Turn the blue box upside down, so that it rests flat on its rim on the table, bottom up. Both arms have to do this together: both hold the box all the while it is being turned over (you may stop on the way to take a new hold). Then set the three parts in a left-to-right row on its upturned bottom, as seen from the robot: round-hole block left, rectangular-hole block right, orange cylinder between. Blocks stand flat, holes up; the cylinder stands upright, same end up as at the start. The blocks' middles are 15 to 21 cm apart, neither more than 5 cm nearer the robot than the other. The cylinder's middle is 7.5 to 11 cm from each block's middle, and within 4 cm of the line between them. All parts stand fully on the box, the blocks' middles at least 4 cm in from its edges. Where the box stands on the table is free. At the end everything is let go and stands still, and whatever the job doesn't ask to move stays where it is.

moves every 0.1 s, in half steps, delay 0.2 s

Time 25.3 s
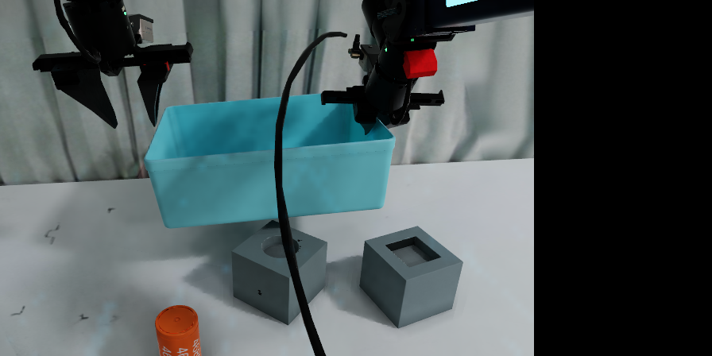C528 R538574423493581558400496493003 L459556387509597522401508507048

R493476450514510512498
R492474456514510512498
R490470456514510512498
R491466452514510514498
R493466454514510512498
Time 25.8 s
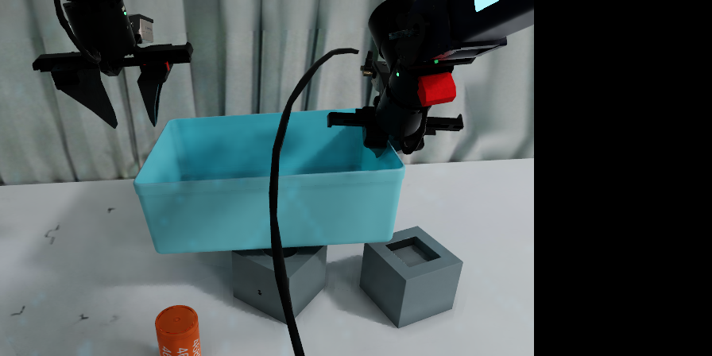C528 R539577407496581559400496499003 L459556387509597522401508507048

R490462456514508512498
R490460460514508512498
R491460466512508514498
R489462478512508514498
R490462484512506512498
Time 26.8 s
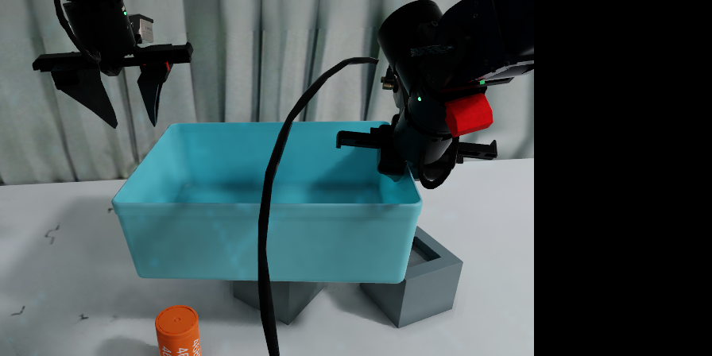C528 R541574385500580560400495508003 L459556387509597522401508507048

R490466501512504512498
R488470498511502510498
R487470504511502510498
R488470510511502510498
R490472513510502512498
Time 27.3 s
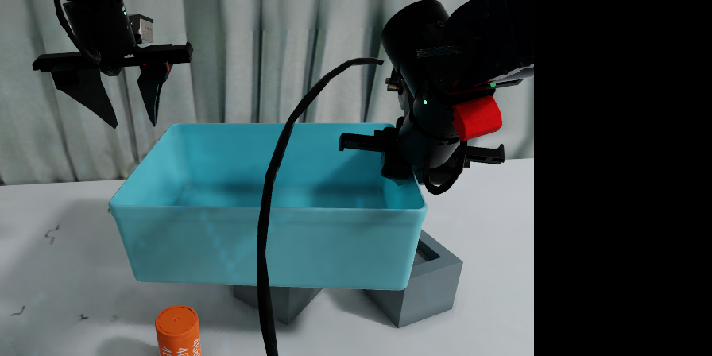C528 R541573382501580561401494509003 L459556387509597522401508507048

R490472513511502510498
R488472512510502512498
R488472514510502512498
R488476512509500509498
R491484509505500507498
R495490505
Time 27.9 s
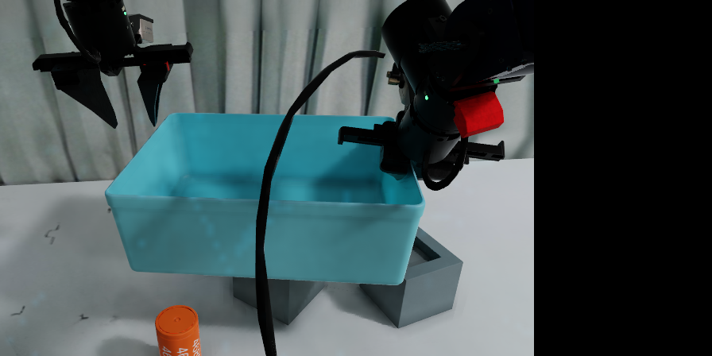C528 R540571382499578563401491509003 L459556387509597522401508507048

R497496504
hold
hold
hold
hold
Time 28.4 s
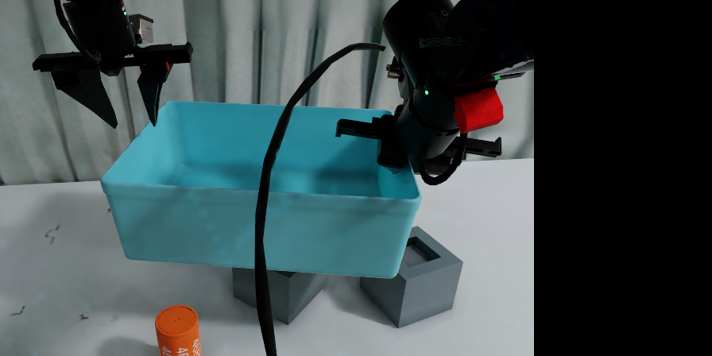C528 R539570383498577564401489509003 L459555387509597522401508507048

L500524500496502499500
L500548500490504501500
L500562500488504502494
L500568500486504502494
L500558500488504500495
L500546500490504501500
L500528502494502499460
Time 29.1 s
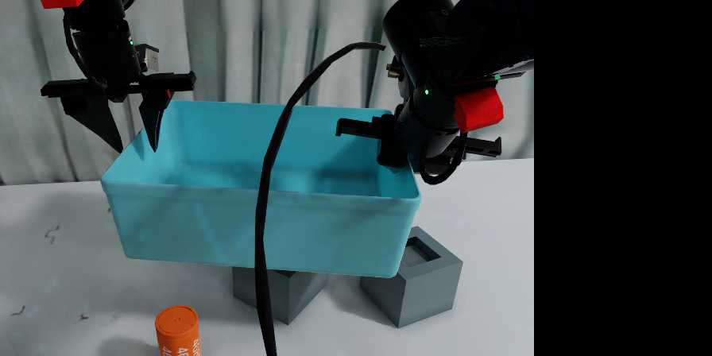C528 R539570383497577564401489509003 L459565387509599515401507509042

L500518500496502499460
L500512500498502500475
L500510500498502500495
L500510500
L500510500
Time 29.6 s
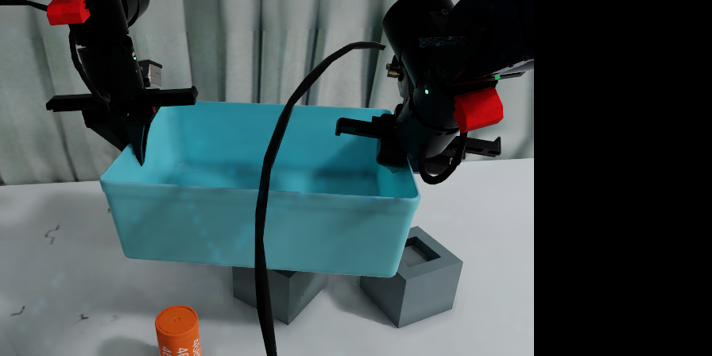C528 R539569383497577564401489509003 L459568387509599512401508509003

L500510500
R502500500500500498528 L498508500
R500500500500500498528 L498506498
R505506495499500496520
R512524486491500491500 L518488503503498490499
R512520488493500491500 L518488505504498488498
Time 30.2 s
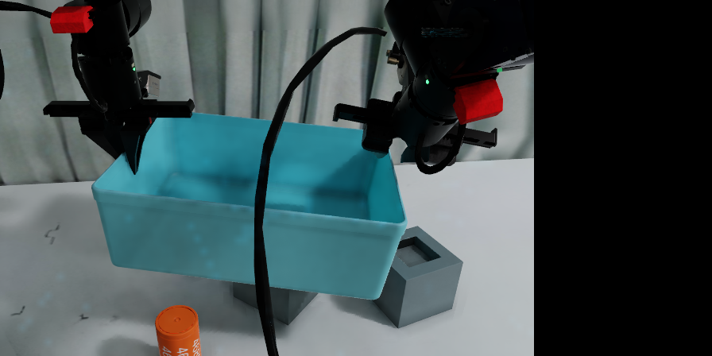C528 R538566385494574567402485509026 L457571386504599510401503510003

R507514493495500493500 L514488504503498490498
R505508495 L508490503
R502508502484498500500 L504490503
R501508510471496502500 L502492502
R501512510463496505500 L500496502
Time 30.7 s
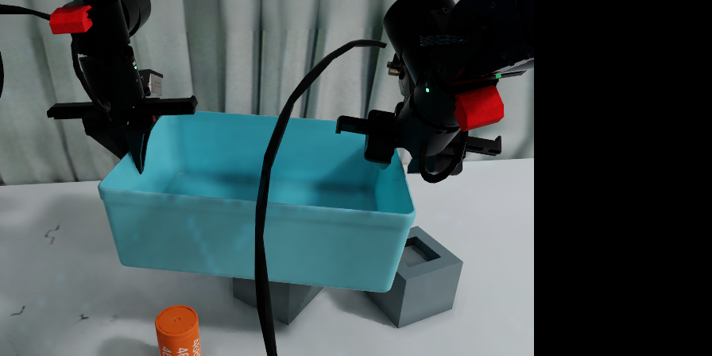C528 R539569384497577564401488510030 L459571386508599510401507510003

R502518502459494504500
R500518498457494504500
R500516498457494504500
R501512494457494506500
R501512492457494506500
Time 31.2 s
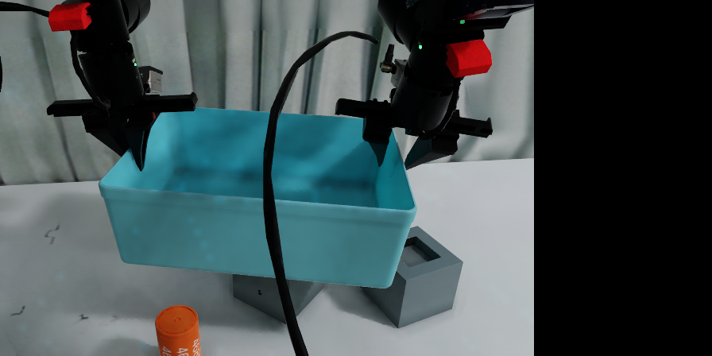C528 R539570388494590543401489510030 L459570387509599511401508510003

R502510488457496504500
R500510484457496504500
R501508482469496504470
R501506482483498504470
R499502490494500501483
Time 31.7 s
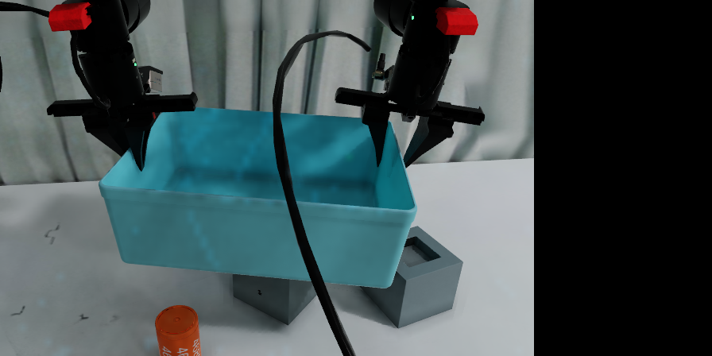C528 R539571389491599512401489510023 L459570387509599511401508510003

R499502494
R499502494
R499502496
R499488510506500501498 L498486512509500505498
R496472528516498500498 L497472524519498509498
R495458548528496500498 L492460543533496509498
R495448560539496498498 L492458553542496506498
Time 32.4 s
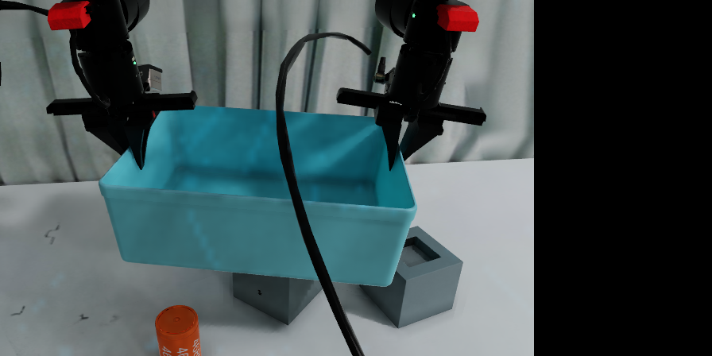C528 R539571389490599511401489510003 L459569387509599513401507510003

R494450568543498496498 L491464561544496504498
R492452572545498496498 L488468567546496505498
R489462573545496496498 L486476567546494505498
R489464575547496497498 L486478569548494505498
R488468579549496497498 L484482570548494503498
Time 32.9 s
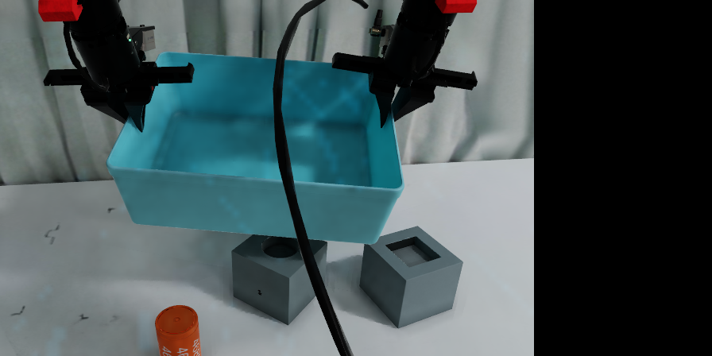C528 R538561402489592538401487504003 L458561398508591542400504508003

R488470581549496497498 L483484574550494503499
R488474581551496497498 L483492574550494503498
R488478579551496497498 L483494572550492503499
R485486577551496497498 L482502570552492504499
R483490574553496498498 L478508569554492502499
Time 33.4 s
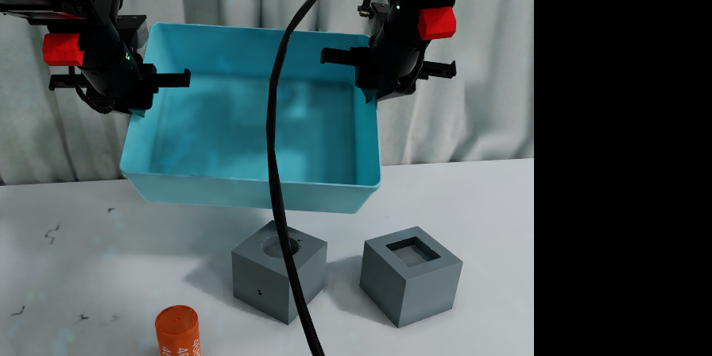C528 R535559418489576564401488496003 L455561411506573568400503507003

R483506562553498498498 L477526557552492502498
R485520548551498497498 L479538545550492501499
R485524530551498497498 L482544528550492501499
R487522518553498498498 L482544514552492502499
R487522508555498498498 L481544503554492502499
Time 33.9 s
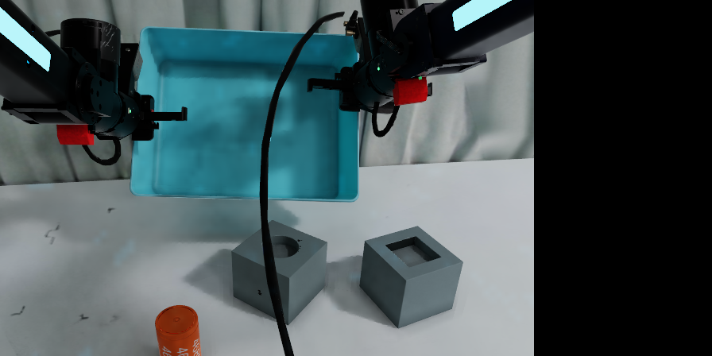C528 R531565429487550585401491490003 L451570421504546589400501504003

R488524500555498498498 L482544497555490500499
R488522496553498498498 L485542494553492500499
R491522495549498497498 L485540492549490499499
R492514497539498498498 L489530492538492500499
R498518498527500498498 L493526493528492500499
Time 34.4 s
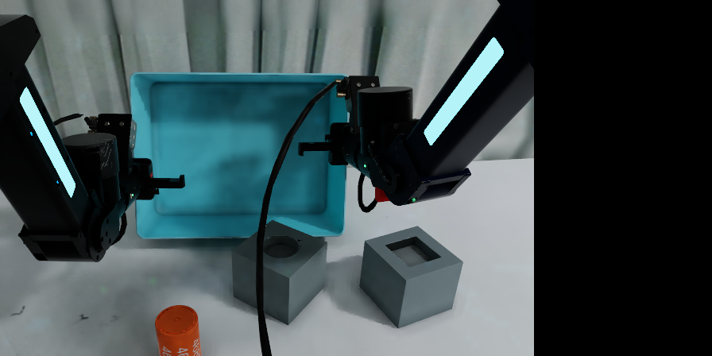C528 R528578428484519597401496485003 L448586421502514599400501502003

R502524498512502498498 L497526495516494500499
R504528499 L499528494506494501498
R504526499 L499526494
R504524499 L499524492
R504524499494502497524 L499524492496496499525
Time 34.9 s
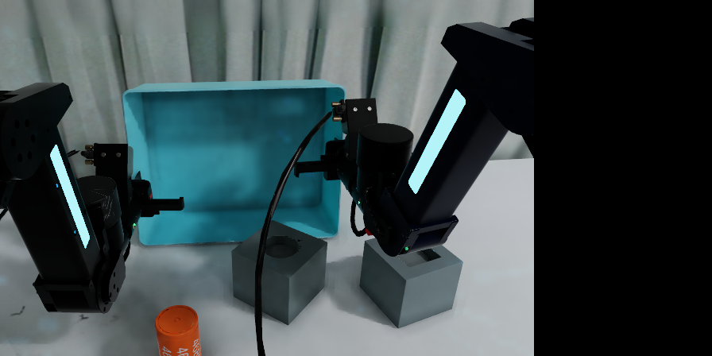C528 R527580428483501598402499483003 L447590421500497600400501500003

R506524499494502497524 L499524492496496499525
R505518497496502497517 L495526491496494499517
L485530492494490501500
L485524494494490499500
L488514496496492499500
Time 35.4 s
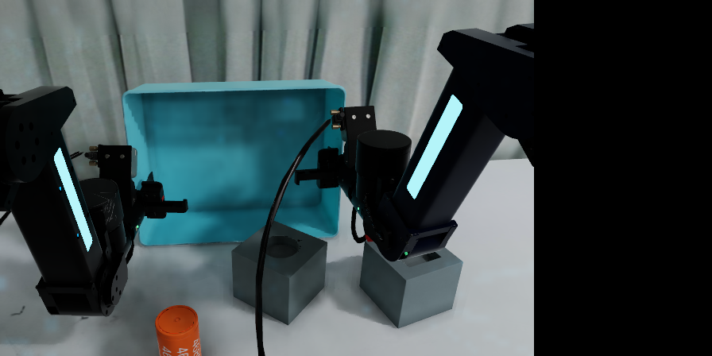C528 R527583428484505599401500484025 L449590420503496600400501503026

L494510497
R501486496490500499500 L499484494486498500500
R501472492480500497500 L501460492476500500500
R499458492474500496500 L501430496474500500500
R499460490470500498500 L499430496470500500500
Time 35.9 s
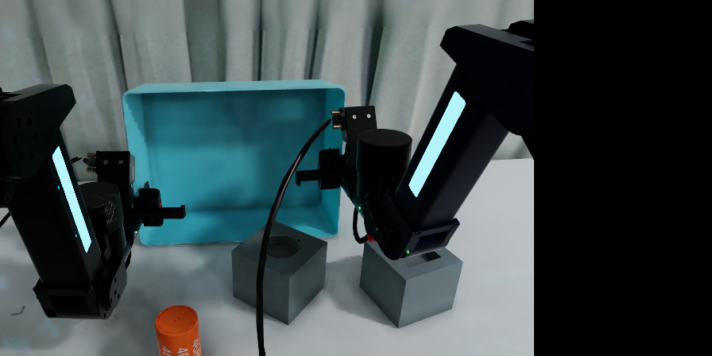C528 R528583428484508598401501484026 L447591419499504600400501499026

R500472486464500495500 L499444492462500500500
R500472486462498494500 L499446490460500500500
R500472488460498494500 L501452490458500500500
R500478486460498496500 L501454490458500500500
R500488486458500496500 L501468490458500500500
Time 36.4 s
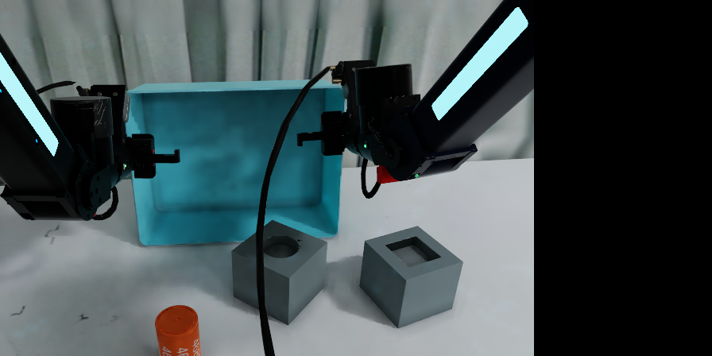C528 R528572426486531594401502484026 L447575418499529596400500499026

R502494488458500494500 L501476492458500500500
R504500488460500494500 L501490492458500500500
R504504488460500496500 L499494492458500498500
R503512490458500496500 L499500492458500498500
R504516488456500494500 L501508490456500500500
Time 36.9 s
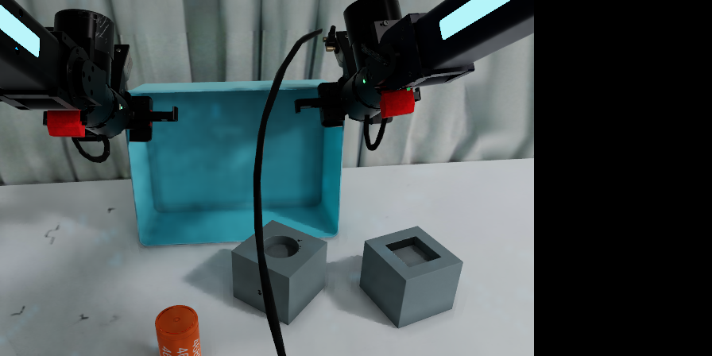C528 R527568424487558581401502483026 L448569418499558581400500499026

R504512486458500494500 L502510488456502500500
R504512484458500494500 L500506488458502498500
R504512486472500498500 L502506488472500498500
R506512485484500500500 L502506488486500498500
R503506492 L501500496
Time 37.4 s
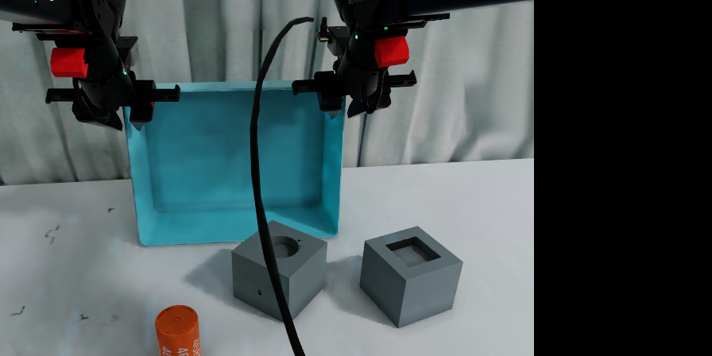C528 R527568424490578561402502482026 L448569417499581559400500499026

L500492502
L501490504
L501490504
L500494502
hold
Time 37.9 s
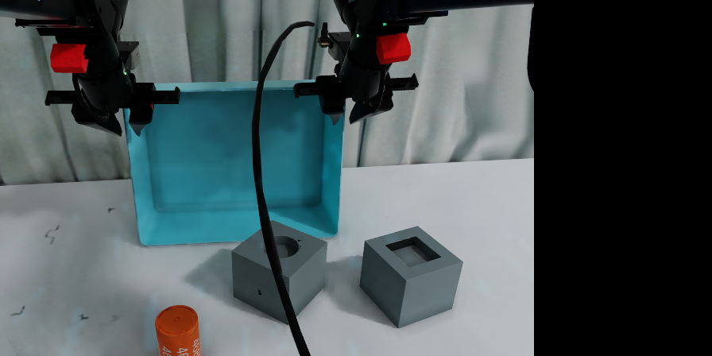C528 R528570423490581558402501482026 L448570416499583556400500499026

hold
hold
R497492510 L497490506500498500500
R493486519500496500500 L496480512500496500500
R494490513 L497484508
hold
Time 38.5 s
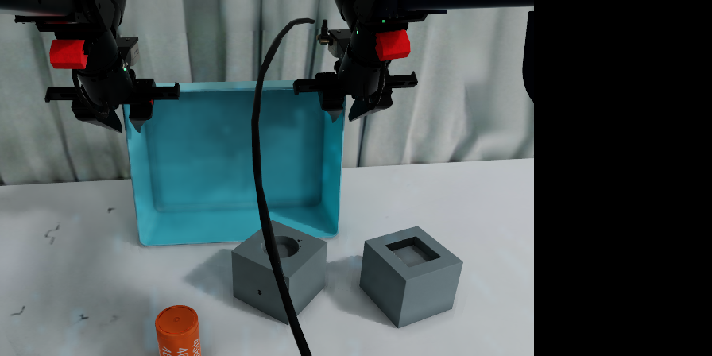C528 R527568424490581558402500482026 L448568417500583556400500499026

R501504496498498498474 L496506497498498502474
R500502498500498498474 L498504500500498502474
R500500500500498500487 L498502500500498502488
R496498499
R496498499
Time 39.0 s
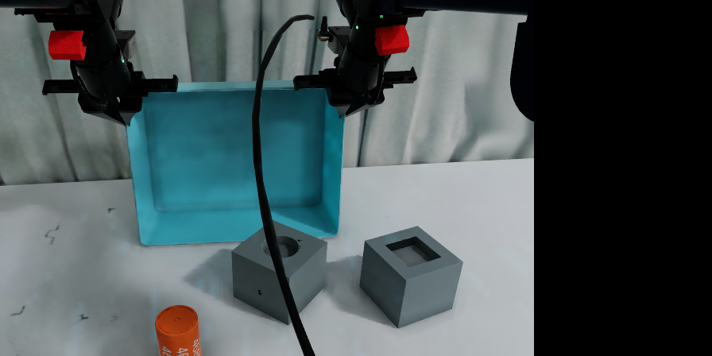C528 R528568426490581557402501482004 L447567418499583556400500497004

R496498499
R498480500504498501497 L502484500504500501498
R500462500508498501497 L504466501508500501498
R520456501522498501497 L530460502520500501498
R538452504534500503497 L553454508534500503498
R546450515548500505497 L568452518548500505498
R545450521554500506497 L571452525554500506498
R538460520557498508497 L571458525558500506498
